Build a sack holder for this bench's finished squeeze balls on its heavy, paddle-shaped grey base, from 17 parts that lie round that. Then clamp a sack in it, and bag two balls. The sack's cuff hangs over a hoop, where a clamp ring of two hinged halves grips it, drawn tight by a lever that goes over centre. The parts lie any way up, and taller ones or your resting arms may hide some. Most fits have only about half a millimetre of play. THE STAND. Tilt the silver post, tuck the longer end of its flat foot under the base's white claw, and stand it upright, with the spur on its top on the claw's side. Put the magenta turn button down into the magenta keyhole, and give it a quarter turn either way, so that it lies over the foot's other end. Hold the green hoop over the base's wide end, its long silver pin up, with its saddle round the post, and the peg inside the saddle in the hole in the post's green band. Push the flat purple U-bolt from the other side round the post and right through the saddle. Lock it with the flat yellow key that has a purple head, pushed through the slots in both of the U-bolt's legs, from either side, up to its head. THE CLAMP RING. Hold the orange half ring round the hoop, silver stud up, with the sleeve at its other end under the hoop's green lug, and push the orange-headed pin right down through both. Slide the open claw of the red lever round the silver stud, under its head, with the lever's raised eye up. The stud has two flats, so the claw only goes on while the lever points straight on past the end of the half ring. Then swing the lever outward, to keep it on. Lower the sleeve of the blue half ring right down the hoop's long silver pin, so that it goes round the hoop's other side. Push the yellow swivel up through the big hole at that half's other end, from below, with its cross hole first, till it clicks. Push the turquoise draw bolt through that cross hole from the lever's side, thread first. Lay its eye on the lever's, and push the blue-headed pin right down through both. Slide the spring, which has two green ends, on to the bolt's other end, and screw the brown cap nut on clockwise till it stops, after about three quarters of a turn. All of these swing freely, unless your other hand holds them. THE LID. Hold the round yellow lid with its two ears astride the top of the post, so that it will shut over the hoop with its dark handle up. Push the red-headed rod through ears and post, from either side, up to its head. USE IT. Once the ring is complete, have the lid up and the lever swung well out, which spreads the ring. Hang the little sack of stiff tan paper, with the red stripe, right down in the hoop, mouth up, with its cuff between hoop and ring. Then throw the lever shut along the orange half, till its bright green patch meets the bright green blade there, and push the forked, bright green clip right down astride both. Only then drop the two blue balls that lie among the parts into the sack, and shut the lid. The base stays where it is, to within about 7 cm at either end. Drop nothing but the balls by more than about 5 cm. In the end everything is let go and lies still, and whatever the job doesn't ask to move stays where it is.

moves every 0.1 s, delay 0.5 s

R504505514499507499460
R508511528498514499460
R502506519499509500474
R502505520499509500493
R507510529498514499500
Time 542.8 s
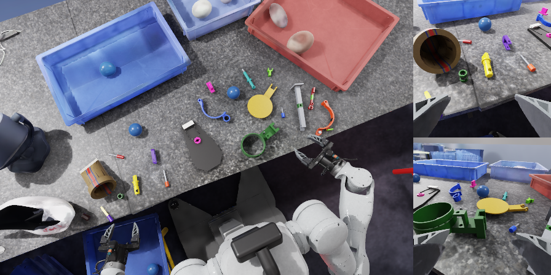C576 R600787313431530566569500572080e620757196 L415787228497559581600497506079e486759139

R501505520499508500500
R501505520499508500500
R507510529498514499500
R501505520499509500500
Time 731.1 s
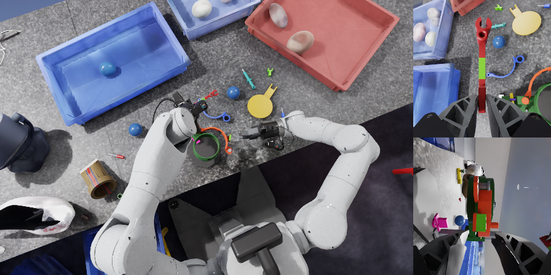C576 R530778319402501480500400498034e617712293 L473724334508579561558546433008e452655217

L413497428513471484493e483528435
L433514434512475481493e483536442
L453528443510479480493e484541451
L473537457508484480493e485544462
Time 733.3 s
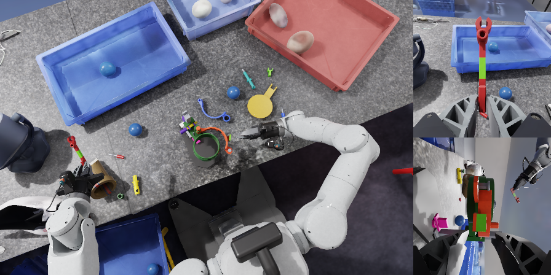C576 R530778319402501480500400498034e617712293 L394729281478562575593491535008e429691156

L570530524498511486493e486535522
L585527525496515487493e486534531
L597521524495519490493e486529540
L606516519494522494493e488522547
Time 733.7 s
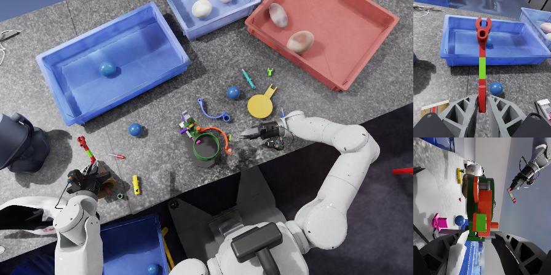C576 R530778319402501480500400498034e617712293 L404739285489565575592479533008e425700159

L609513509493525498493e490512553
L606512497492528503493e493502556
L595513485491528509493e497492557
L580515475492527513493e501484555
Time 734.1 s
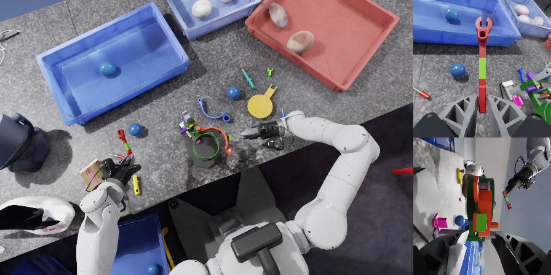C576 R530778319402501480500400498034e617712293 L437751294515569570591463517008e420712171

L563517469492526516493e505477551
L545520466492523519493e508472546
L528520467494520520493e511469539
L514519470495517519493e511471530
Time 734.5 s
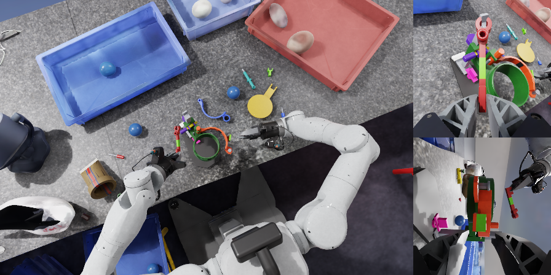C576 R530778319402501480500400498034e617712293 L480757294536578551593466487008e417715192

L504515476496513517493e511474523
L499511482497509513493e509480516
L498507490498505507493e505488508
L499503496499502503493e502495503
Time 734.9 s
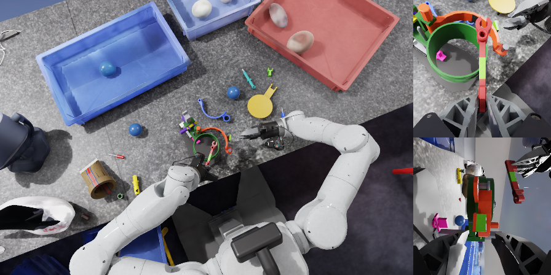C576 R530778319402501480500400499034e617712293 L499763282530590533591483461008e419707210

hold
hold
hold
hold
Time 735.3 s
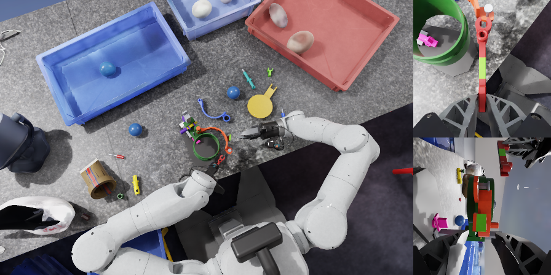C576 R530778319402501480500400499034e617712293 L501769273515596523585500447008e423698219

L501503501
L502506503
L503507503
L503507503
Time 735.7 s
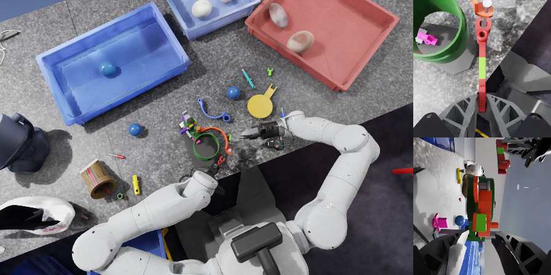C576 R530778319402501480500400499034e617712293 L501769273514596523585501447008e424697220

L502506504e503493504
L502506503e503491503
L499504504
L500504503
L501504503
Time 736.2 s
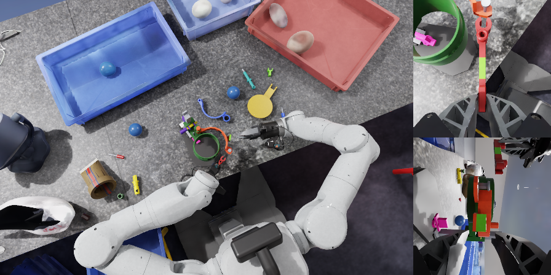C576 R530778319402501480500400499034e617712293 L502772274514596523584501446008e424697221

L502504502e503493503
L502504503e504491503
L499503504
L500504503
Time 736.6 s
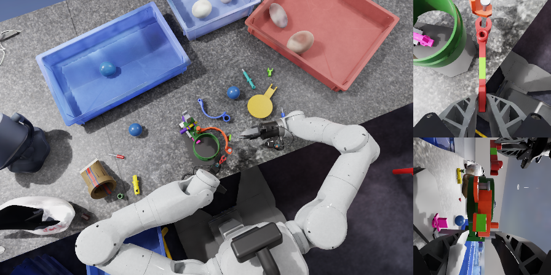C576 R530778319402501480500400499034e617712293 L502773275514596523584501446008e426696223

L501504503
L502504502e503493503
L502504503e504491503
L500503504
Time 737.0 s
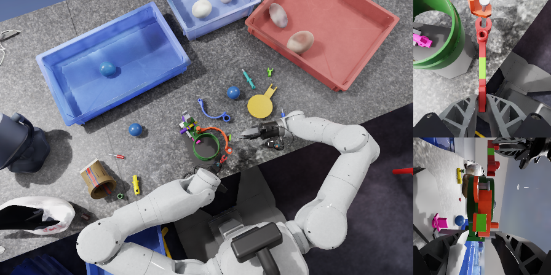C576 R530778319402501480500400499034e617712293 L503775275514596523584501446008e426694224

L500502503
hold
hold
hold
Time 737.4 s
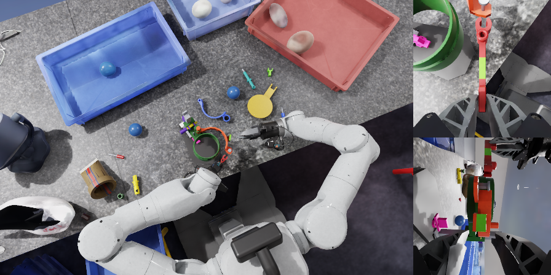C576 R530778319402501480500400499034e617712293 L504776276514596523584500446008e427694225

hold
hold
hold
R493502498500500502500
R486503497500500504500
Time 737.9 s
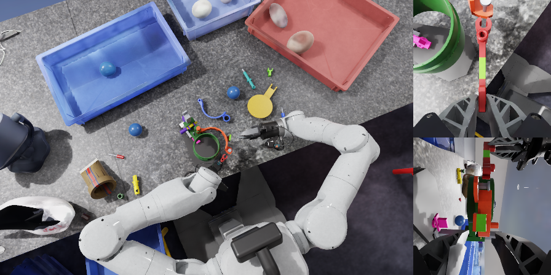C576 R530778319402501480500400499034e617713294 L504777277514596523584501446008e428693226

R489503497
R491502498
R490501499e502506499
R489500498e502506498
R492499498
R495500498
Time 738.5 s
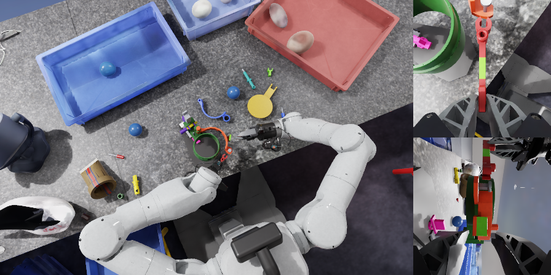C576 R527779318402498480503400499034e615714294 L504777277514596523584501446008e428693226

R495500499
R495500499
R496499499
R496499499
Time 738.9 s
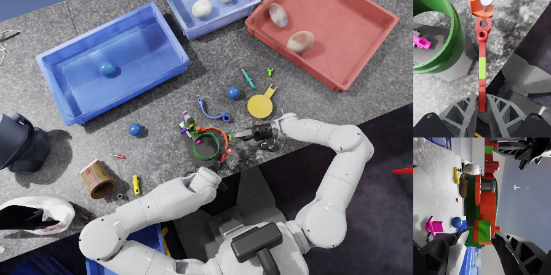C576 R523779318402498480503400498034e615716294 L504777277514596523584501446008e428693226

R494499500e502505498
R495499500e502505498
R498499500500501501467
R500500499500500501467
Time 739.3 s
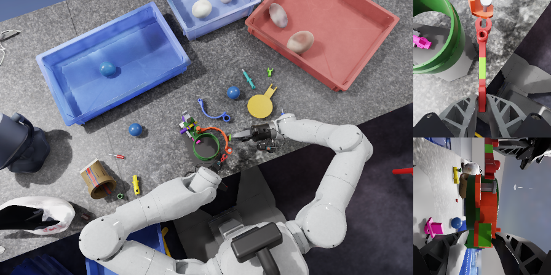C576 R521779317402498480503400499034e615716295 L504777277514596523584501446008e428693226

R500500500500500501482
R500500500500500500482
R500500500500500500482
hold
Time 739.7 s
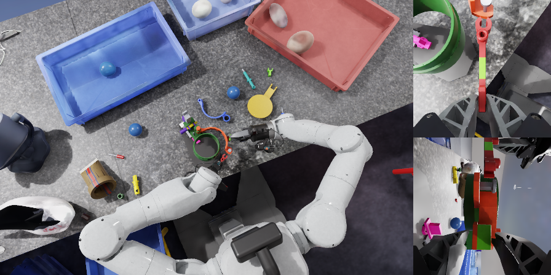C576 R520779317402497480503400498020e615717294 L504777277514596523584501446008e428693226

hold
hold
hold
L501501502
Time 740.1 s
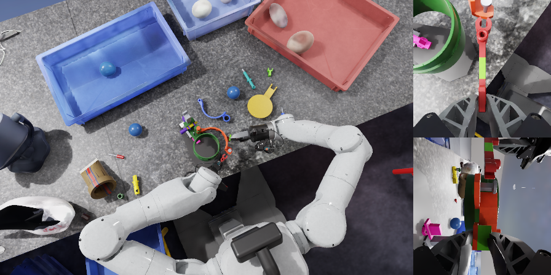C576 R520779317402497480503400499020e615717294 L504777277514596523584501446008e428693226

L503501503499500502493
L502500502
L502499503
L502499504500499501493e508488506
L503499503e509486506
L500499502
hold
L500500501
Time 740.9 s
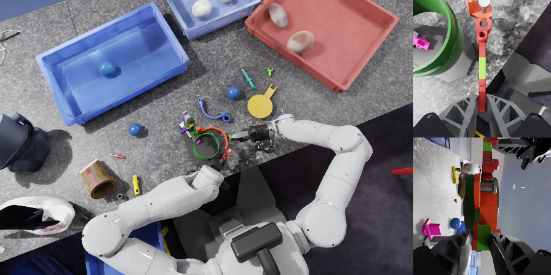C576 R520779317402497480503400499020e615717294 L505777278512597522584501446008e430692228

L501500502
L502500502
L502500502
L502501502e505492503
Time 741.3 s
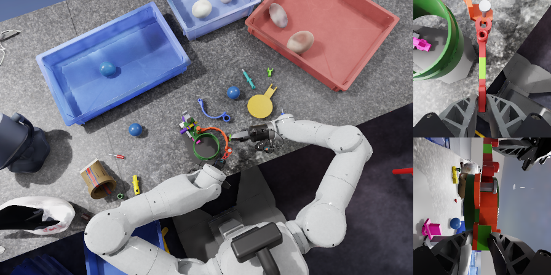C576 R520779317402497480503400499020e615717294 L506777279511597522585502447008e432688230

L501501501e505492503
L499500503
L501500504
L501500503
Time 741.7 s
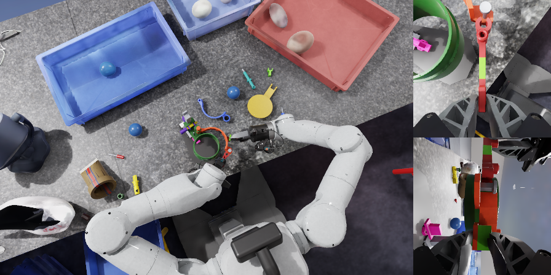C576 R520779317402497480504400499020e615717294 L506777279511597522585502447008e432688231

L502500502
L503500503e506494504
L502500502e506492503
L500500502
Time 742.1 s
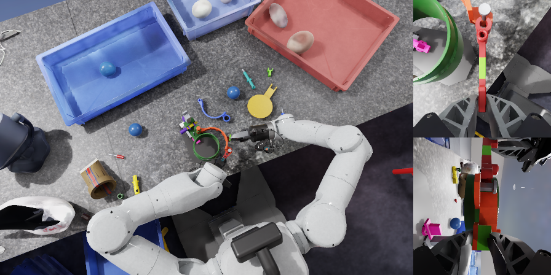C576 R520779317402497480504400499020e615717294 L507778280511597522585502447008e434686231

L502500503
L501500502
hold
hold
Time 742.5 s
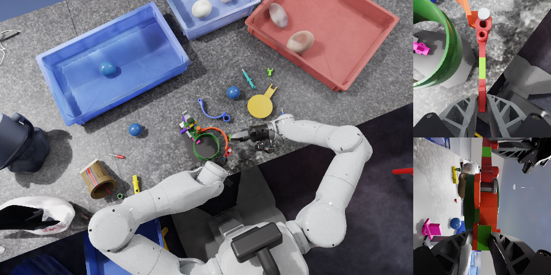C576 R520779317402497480504400499020e615717294 L508778281512597522585502447008e435685232

hold
hold
L501500501
L502500502
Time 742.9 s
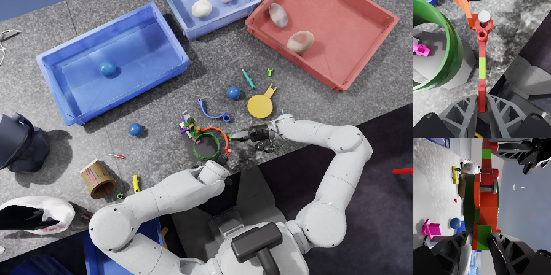C576 R520779317402497480504400499020e615717294 L508778282511597522585502447008e436684233

L502499503500500501493
L502499504
L502499504
L502499503
L501500502e505494502
Le504494501
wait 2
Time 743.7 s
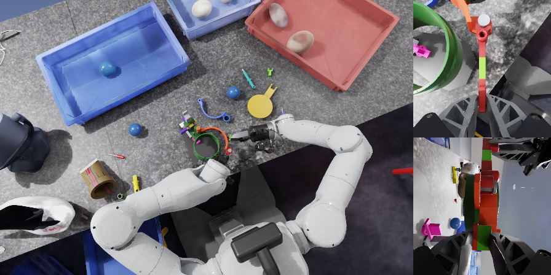C576 R520779317402497480504400499020e615717294 L509778283511597522585503447008e438683234

hold
L505500498500493500493
L510500495500486500493
L507500497500491501493
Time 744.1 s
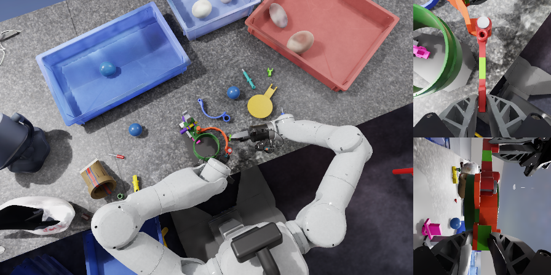C576 R520779317402497480504400499020e615717294 L509778283511597522585502447008e439682235

L508500497501491501493
L511500495501485500493
L508499496501491500493
L508499498500491500493
L512500498500485500493
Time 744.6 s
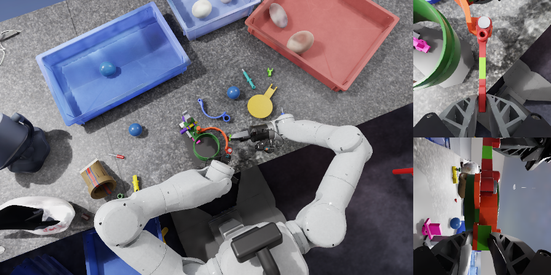C576 R520779317402497480503400499020e615717294 L512778282508597523591503458008e442680237

L509500499501490501493e505513511
L509500499501491500493e501519512
Re504503497 L513500498501485499493
Re505504497 L509500499500490500493
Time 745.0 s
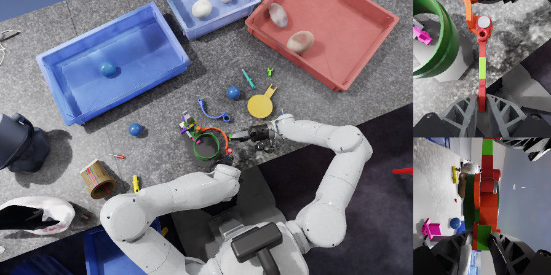C576 R520779317402497480504400499020e615717294 L515778280504597524597502475008e446680241

L509500501500491500493e504520511
L512500501501486499493e506526515
R500500500500500500514 L516501501500484499493
R500500500500500500511 L516501501500484499493
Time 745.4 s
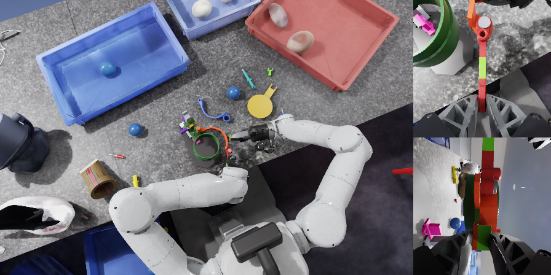C576 R520779317402497480503400499020e615718294 L519778280499597526600503491008e449683245

R500500500500500500508 L515500503501484499493e516518514
L514501503501484500493e515521513
R506500501 L513501503500487499493
R511500503 L510500503500490499493
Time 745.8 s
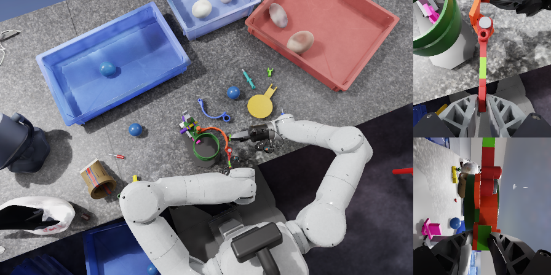C576 R520779317402497480504400499022e616718294 L524778280493596525599504512008e454690251

R514501505 L508500503500491500493
R514501504 L507501502500493500493e508511505
R514501503 L501500498500498500493e498511502
R514501504 L496501494499502499493
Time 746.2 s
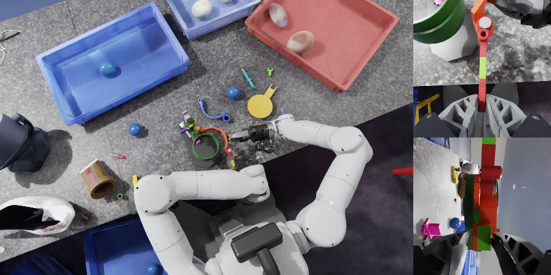C576 R520779317402497480504400499030e616718293 L528778281488596525595503532008e460695255

R515501505 L493500494499504499493
R514501504e509504494 L494500495500505500493
R508501502e508504494 L492500494500505500493
R502500502 L490500492500506500493
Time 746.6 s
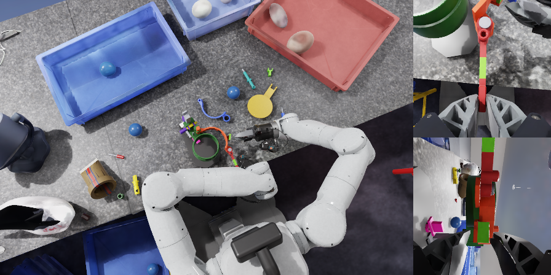C576 R526779318402496480504400499030e618718292 L531778281486596524590503543008e463697257

L490500493500506500493
L491500494500505500493
L491500494500504500493
L491500494500504501493
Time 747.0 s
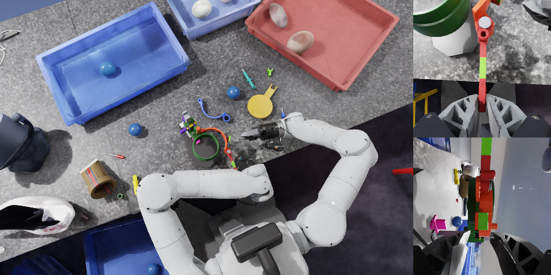C576 R530779319402497480504400499030e620719291 L529778279488596524592503538008e460698256

L492500495500504501493
L493500496500504500493
Re504504496 L494500497500503500493
Re504504496 L494499497500503500493
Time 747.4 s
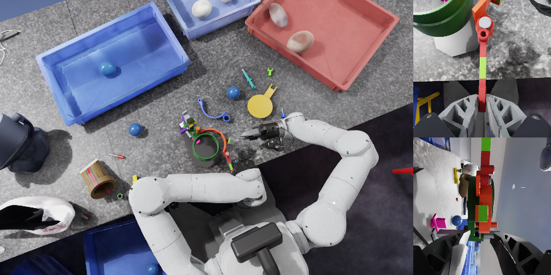C576 R531779319402496480504400499030e621719290 L525778277490596525595502531008e455698254

L494499497
L495500497500502501493
L496500498500503501493
L496500498
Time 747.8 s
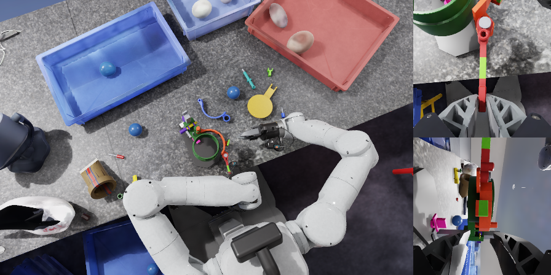C576 R530779319402497480503400499030e621719290 L522778274491596525597502525008e452697252

L496500498500502500493
L497500498e497493496
L496500498500502500493e497492496
L495500497
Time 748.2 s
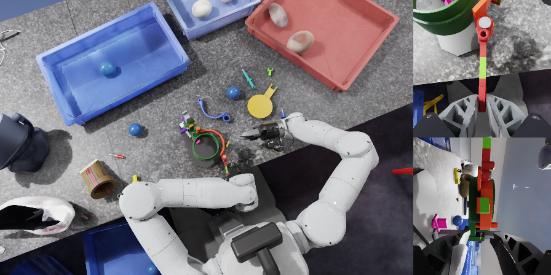C576 R531779319402497480504400499030e622720289 L520778273491596525598503522008e450697250

Re504504496 L496500497500502500493
Re504504496 L496500497500503500493
L496500498
L496500497500502500493
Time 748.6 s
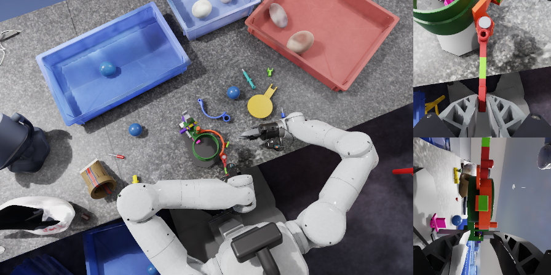C576 R530779319402496480504400499030e622721289 L519778273492596525598503519008e448696249

L497500498
hold
hold
hold
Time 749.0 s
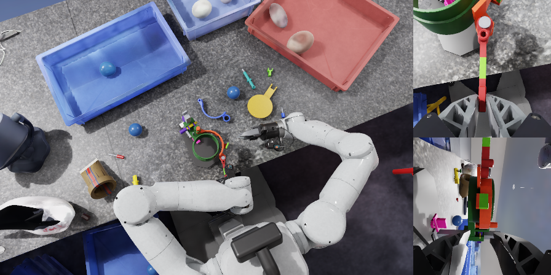C576 R531780319402497480503400499030e623721289 L518778271493597525599503517008e447695248

hold
hold
hold
L500500500500501500514
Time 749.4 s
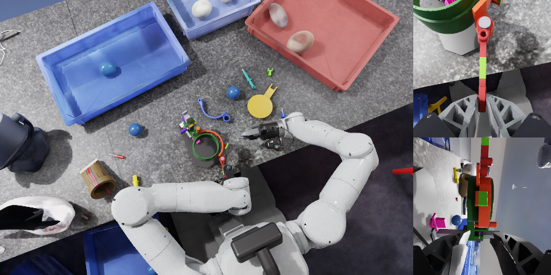C576 R530779319402496480504400499030e623721288 L517778271493597525599503516008e446695247

L500500500500501500511
L500500500500500500507
hold
hold
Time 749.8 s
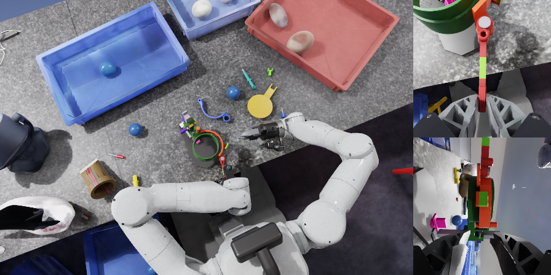C576 R530779319402497480504400499030e623721288 L517778271493597525599503515008e446695247

hold
hold
hold
hold
